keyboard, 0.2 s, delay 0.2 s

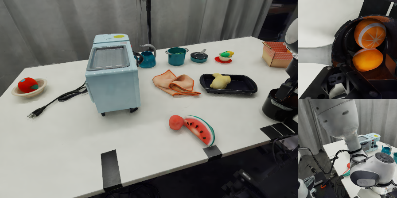R 488 381 429, 0 100 0, -83 0 -55, 62. Camera 442, -3 63 77, 100 4 0

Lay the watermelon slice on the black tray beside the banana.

> x1
